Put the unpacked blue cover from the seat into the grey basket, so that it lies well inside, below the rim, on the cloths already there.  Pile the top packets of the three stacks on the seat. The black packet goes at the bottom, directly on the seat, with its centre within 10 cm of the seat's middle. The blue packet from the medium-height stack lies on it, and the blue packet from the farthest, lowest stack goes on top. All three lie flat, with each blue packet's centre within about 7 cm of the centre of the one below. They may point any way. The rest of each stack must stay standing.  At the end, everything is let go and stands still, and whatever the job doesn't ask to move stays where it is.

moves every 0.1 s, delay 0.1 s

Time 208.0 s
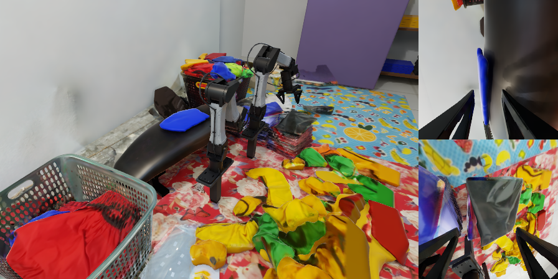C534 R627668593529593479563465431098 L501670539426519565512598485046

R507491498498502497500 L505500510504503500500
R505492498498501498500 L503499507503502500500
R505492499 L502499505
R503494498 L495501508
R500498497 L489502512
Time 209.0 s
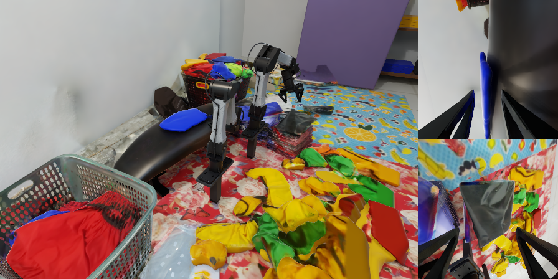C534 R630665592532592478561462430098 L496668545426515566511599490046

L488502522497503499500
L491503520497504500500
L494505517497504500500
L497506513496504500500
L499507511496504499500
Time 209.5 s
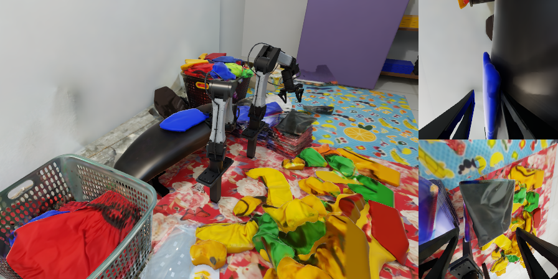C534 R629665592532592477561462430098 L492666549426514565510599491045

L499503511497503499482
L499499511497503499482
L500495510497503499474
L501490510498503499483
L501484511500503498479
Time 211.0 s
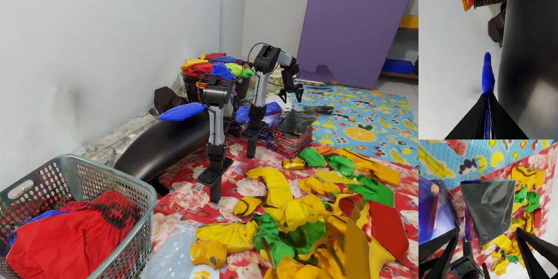C534 R629666592531592477561462430098 L492654550427516566510599487005

L501480508
L501480508
L501479508502502498495
L501479507502502498495
L500481507502502498495
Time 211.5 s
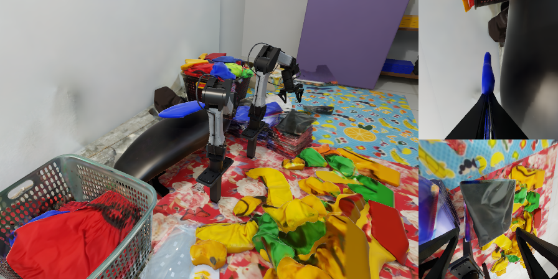C534 R629666592531592477561462430098 L492651550427517566510599486005

L501484507502502498495
L501487508502502498495
L501487508502502498495
L501486508503502498495
L501486508503502498495
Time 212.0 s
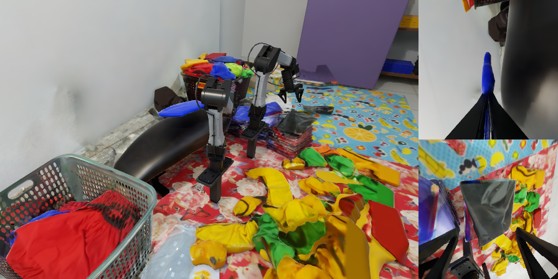C534 R629666592531592477561462430098 L492650550427517566510598485005

L500487507503501498495
L500492504
L500498502
hold
hold
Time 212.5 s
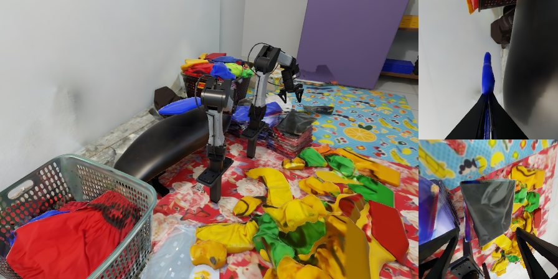C534 R629666592531592477561462430098 L492647552428517567511599487005

hold
hold
R507508507496502499500 L488495492497503500495
R513516514492503499500 L476491485494506500495
R514516512492504499500 L477492484493507501495
R513516513491504496500 L476501481490507503495
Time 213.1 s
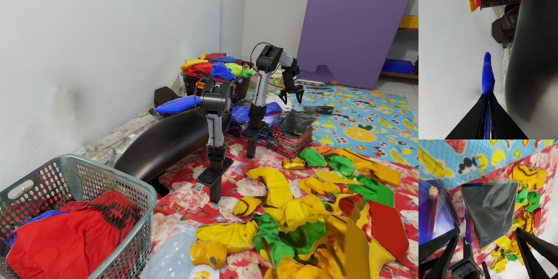C534 R631670595529592473562461432098 L487641550428517568513599489005

R513514513491505493500 L477515482485508505495
R515517516490505491500 L472518480483508506495
R511513511491505492500 L479515484487506505495
R512512505492506493500 L481514486490505505495
R514510503493506493500 L479517486491503505495
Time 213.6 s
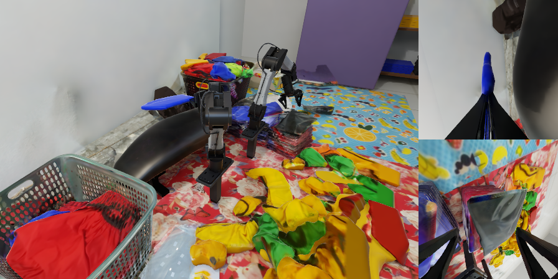C534 R635679602529588462559452435098 L473637541429519568509598482005

R515513502492507494500 L471517481492500506495
R510511499492505495500 L478512485494500505495
R508510497492505496500 L480509486498500506495
R507509495492504496500 L478507486500498506495
R508511495491504497500 L470507480502495507495
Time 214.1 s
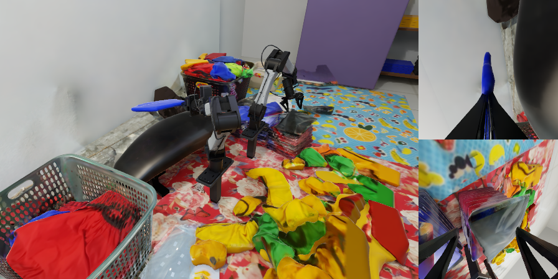C534 R639684604529585456554448434098 L462640534425520563506597476005

R505508493491503498500 L477502485503496506495
R504507489493503498500 L479499485505497507495
R503505486494502498500 L478499484507496507495
R504506484495502498500 L472501478507494507495
R503507485495501498500 L479500483506496506495
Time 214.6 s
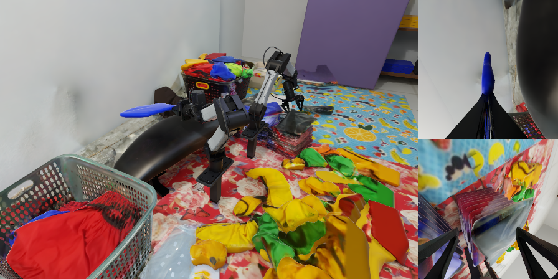C534 R640688604529583453553445435098 L450642525417515553504597478005

R504511483495501498500 L481500484506498505495
R504514481494501499500 L480500482506498505495
R504517480494500499500 L474503475506496505495
R503514482495500499500 L482504482505498504495
R502510485495499499500 L485502484505500504495
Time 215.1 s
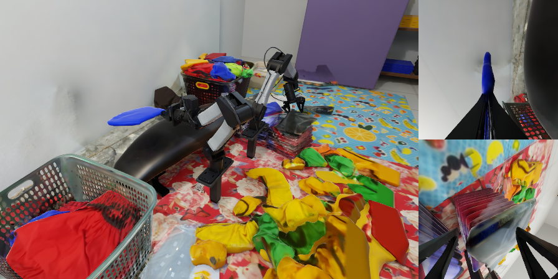C534 R642691602529583452551444434098 L438643513410510543503599484005

R502506488495499499500 L484499482506501504495
R501504489495499499500 L479501475507500503495
R500504488495500500500 L487503482505501503495
R499504487495500500500 L489502485506504502495
R499503489495500500500 L488501483507505501495
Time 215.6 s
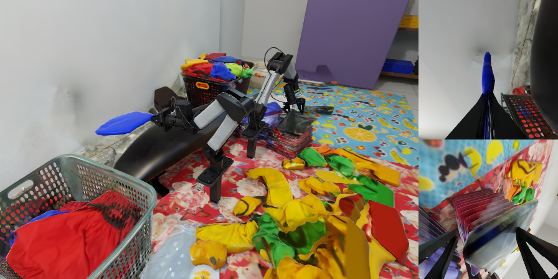C534 R643693601530582452551444435098 L428643502407507536502599488005

R499502492496500500500 L483501475507503500495
R500501497498500500478 L481500473508503500495
R499500498499500500478 L482497478508506500495
R498501500500500501488 L480492478508507501495
R496503501 L487486490507508503495
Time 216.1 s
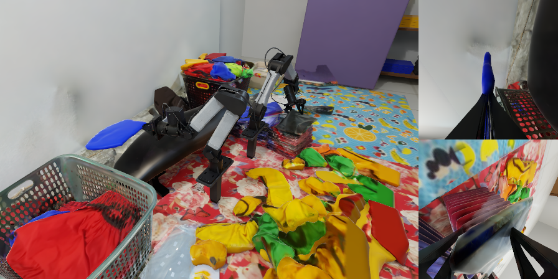C534 R644693598532579448550439438078 L420647487406511532509599493005

R496503502502500502492 L486483491507508504495
R496502502502500502492 L485486487507508503495
R496502502502500502494 L479489478507507501495
R497502502 L484490483506506502495
R497500502501500502489 L485490486505507502495
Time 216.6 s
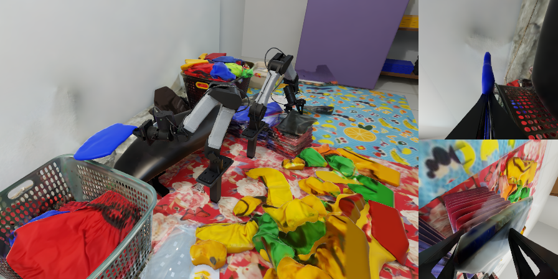C534 R643693598532579448550439438072 L412646475406511533512599501005

R497499503501500501489 L484493484505508501495
R497497503501500501492 L479494476506507500495
R496497503501501501495 L484495481505506500495
R496496503500501501486 L486498484504507499495
R496494504500501500486 L485500482504508497495
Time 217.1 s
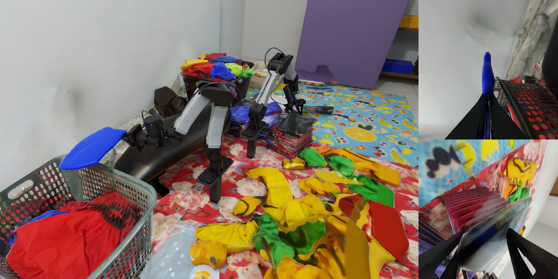C534 R643693598532579448550439439066 L405644463407510534513599506005

R495493505500501501488 L480504474505507495495
R494495506502502502492 L485507480505506495495
R494492505501502502482 L486512483505507494495
R494489506500502501482 L485514482505508493495
R493488507500502501485 L481514473505507493495
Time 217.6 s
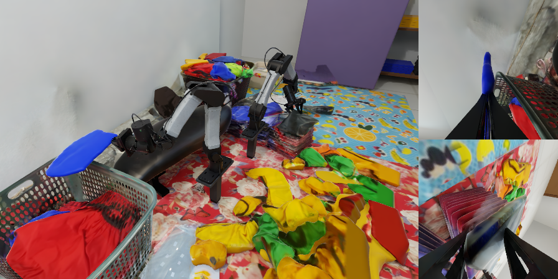C534 R644691597535576445549435442055 L398642452408511537516598509005

R492492508502503502489 L486513479504506494495
R492490507501503501479 L487516481504507493495
R494488506500503500480 L486519481504508493495
R494485505499503499481 L481521474504507492495
R494488505500503499483 L487521480503506493495
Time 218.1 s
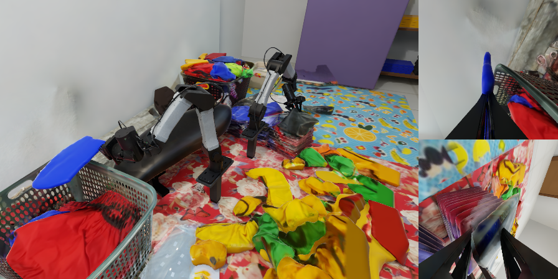C534 R643686598538572441548431446042 L389643437410515540522597513005

R495488505500503498477 L488524482503507493495
R496487505499503498479 L487526481503508493495
R496484505498503497480 L483528474503507493495
R496487506500503497482 L489527481503506493495
R497487505499503496475 L490531483503507494495
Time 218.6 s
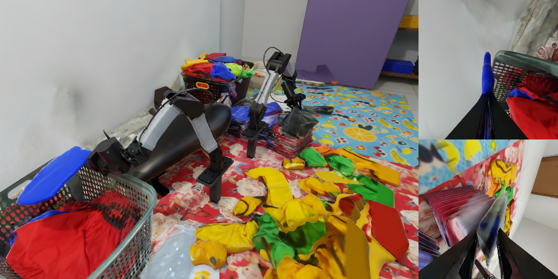C534 R644682597540567437545426450033 L382647424411519542527595513005

R498484504497502495477 L488534484503508494495
R499481503496502494478 L484538478503508494495
R499484504497502495480 L490536484503507494495
R500486505497502494479 L493540488503507495495
R501486504498502494480 L492544490502507496495
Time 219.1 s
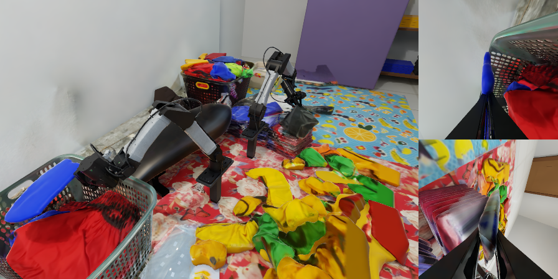C534 R644678596542561433542421454026 L376654414413523544531594512005

R501485504497502493481 L488549487502508497495
R501486504498501494482 L493543492502507497495
R501485505499499495490 L496546495502506499495
R501484505500497496490 L497549499501506501495
R501483505500496496490 L495548500500507502495
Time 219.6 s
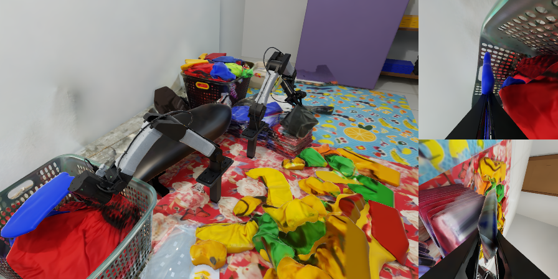C534 R644676595543559431539419456024 L372665408415525546532594510005

R501477505500493496490 L495551502499506504495
R502470505500490496490 L497549504497506506495
R502461506501489496490 L499541505497505507495
R504453507502488495490 L500537506498505506495
R505448507502489494490 L501527507499505504495
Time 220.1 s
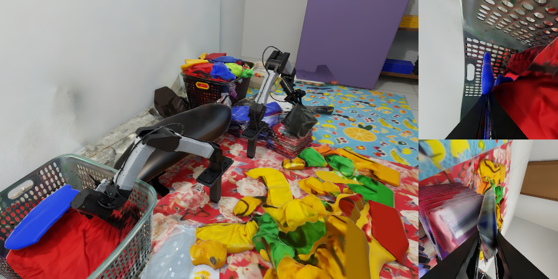C534 R643673595546559434543420459023 L370681407415524547531595507005

R505447504501491494490 L502522507500505503495
R505453502499494494490 L503518508501505502495
R504462501498495494490 L503516508501505502521
R504467501498496494490 L503516508501505502521
R504469500498497494490 L503516508502504501516
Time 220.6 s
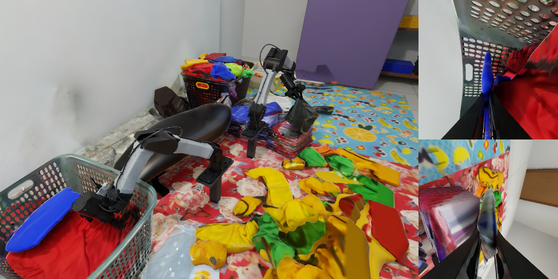C534 R644666596550561438546421459023 L370683407415523547528596505017

R504469500498497494490 L504518508502504500500
R504469501499497493490 L504519508503504499500
R504469501499497493490 L504518507503503499500
R504472501499497493490 L503512505502502499527
R504479500498498494490 L501503503501502500527
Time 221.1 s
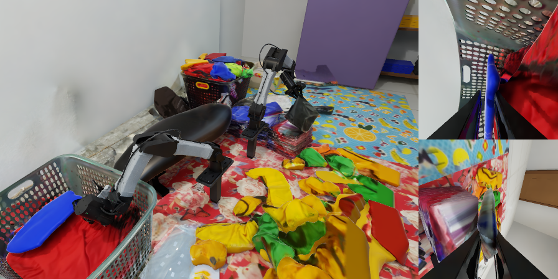C534 R644662597551560439545421459023 L370687408416522550528596506031

R504489498498499497490 L500499502500501500514
R502498499 L500499501
R501501499
hold
R501502500 L506499497
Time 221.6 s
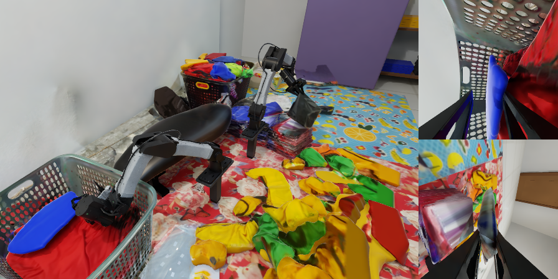C534 R644657597555557439543418462023 L371688408417521551527596505051

R501502500 L510499494
R501502500 L514499492
R501502500 L513500493
R500502501 L513500495
R500502501 L513500498502500498500
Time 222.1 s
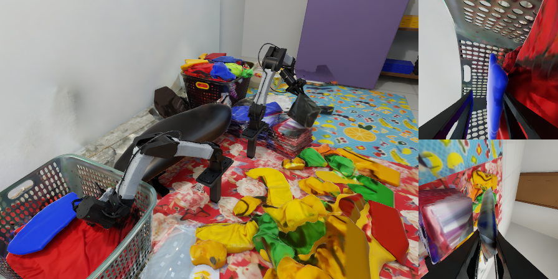C534 R644657597555557439543418462022 L373688406416521550526597504051

R500502501 L514500499502500498500
R500502501 L515500498503500497500
R500502501 L515498497502500497500
R500502501 L513496497502500498500
R500502501 L511495500
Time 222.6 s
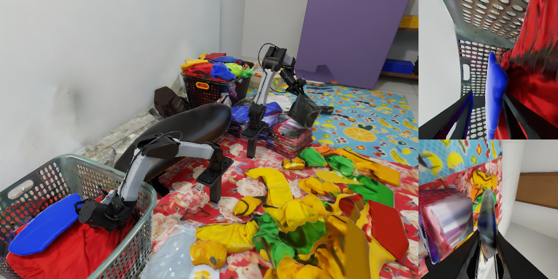C534 R644657597555557439543418462022 L375689404416521551526596504051

L508494502
L507494503502500498500
L506493502
L506493502
L505492501
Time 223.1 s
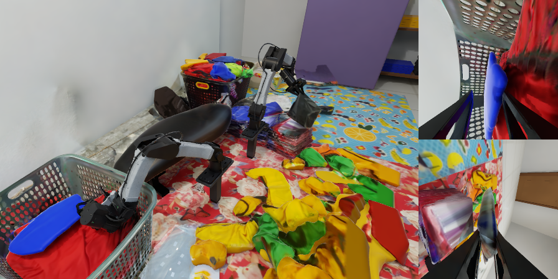C534 R644657597555557439543418462022 L377690404417521551527596505051

L502490499
L501491499
L500495499
hold
L500502500
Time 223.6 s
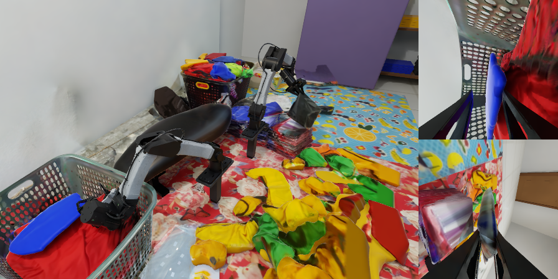C534 R644657597555557439543418462022 L378687404417521551527596505051

L500502500
L500502500
L500502500
L500502500
L500502500
L500502500
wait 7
R488497504501493498490 L499505499500495493508
R475494508502486497490 L498509498500491487508
R462490510503480496490 L498512496499488482512
R458481512505477494490 L497509493498486480509
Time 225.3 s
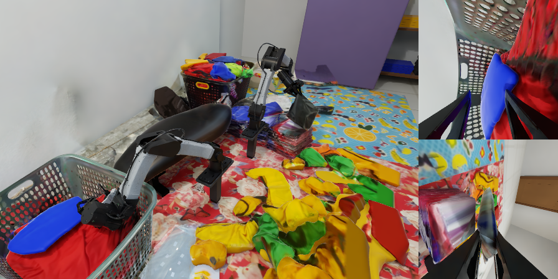C534 R640659598558558443546419465022 L378690404416525549533594508059

R472480509506483494490 L496504494497488484505
R473482507506483494490 L497504495497488484508
R470485507504481494490 L497507495498487482508
R475488502502484495490 L498505495499488484505
R472484506504482494490 L500503493500487483506
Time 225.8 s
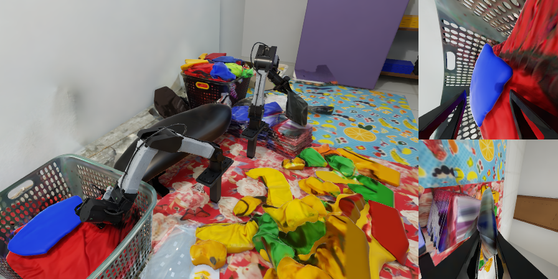C534 R625655603572559464552420472022 L379693401417542538549586512073

R471483506505481493490 L501501490500485482505
R477486501503485494490 L500497491500488486500
R473483503504483493490 L502494489499489487500
R472483504505481493490 L504492487498490488500
R478487500503485493490 L502491488498491491500
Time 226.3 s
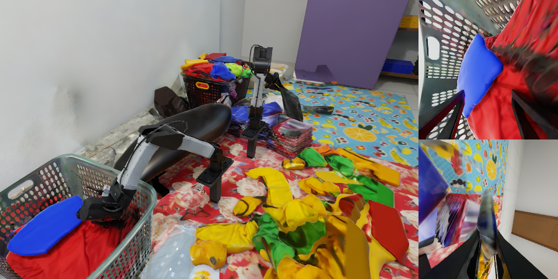C534 R613651607580559485556419480022 L382696399422555530561576520078

R475484502504483493490 L505487486498493492500
R473483503505482493490 L508485484498494493500
R479487499503486493490 L505484486498495495500
R480486499504486494490 L507471492497496495500
R481486497504487493490 L508459500497497495500
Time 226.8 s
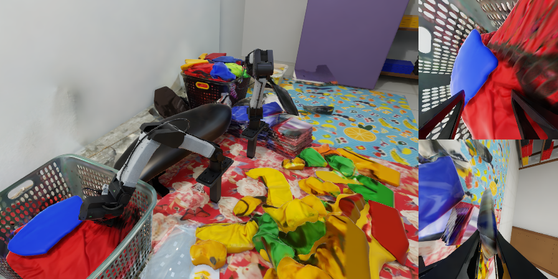C534 R600646611582556510557419489022 L386696398427562527568569526078

R479487497503485493490 L507452506496498495500
R478485497504485493490 L509449511496498494506
R482486495503486493490 L513455515497498492506
R482487494502486493490 L516462520499498490500
R488489492501490493490 L514475519500499491500
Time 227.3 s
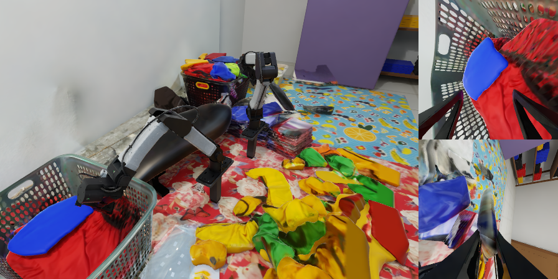C534 R590642613580553529557418495022 L388678399427564524569568524083

R488489492501490493490 L516476521500499491500
R487489492502489493490 L518475522500498491500
R484486493504486493490 L520469524499498490500
R490488492504490494490 L516473521499499492500
R491488492503490493490 L516473522499499492505
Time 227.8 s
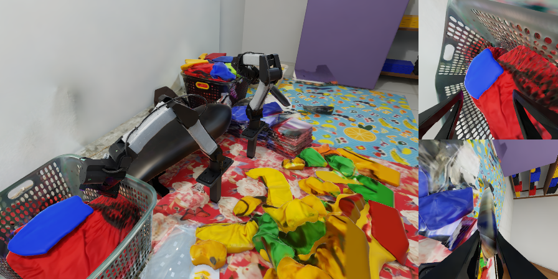C534 R581638614574550545555416502022 L394666406432569524573564524083

R489489493503489492490 L518475523500498492505
R484488493504487492490 L521471526499498492500
R490489493504490493490 L517474522499498494500
R492488493504490493490 L519475524499499494500
R491488493504489493490 L522480526499499493500
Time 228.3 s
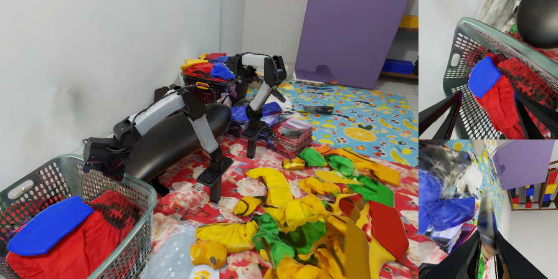C534 R573635614567546558551415508022 L398653414434571524575562522087

R486486493505487493490 L526480530499500492500
R491489493505490494490 L521483526499499494500
R492489493505490493490 L522483527499500495505
R490487493506489493490 L524487529499501496505
R486486493507487493490 L527486533498502496500
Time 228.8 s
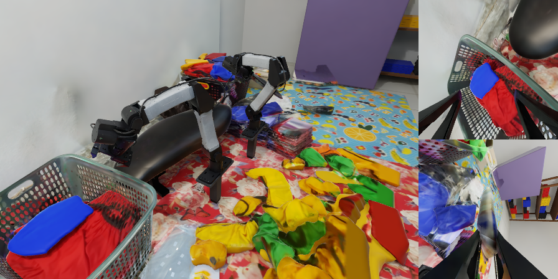C534 R564630613556541572547413513022 L406644425436573525577561519091

R492489494506491494490 L521488527498501496500
R493488493506491494490 L521488528498502498500
R491487493507490494490 L523492530498503498500
R486485492508487494490 L527494535497505498500
R492487494507491494490 L520493528497504499500
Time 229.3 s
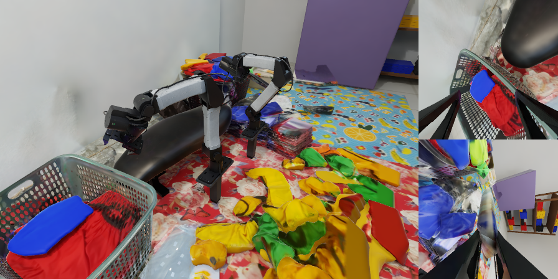C534 R556627612545536582543411516022 L413639436437573528578561515091

R492487494507491495490 L520493529497505500500
R489486493508490495490 L521496531497507500500
R484484492509487496490 L525497537497509500500
R490486494509491497490 L520496530497508501500
R490486493509491497490 L519494530497509501506
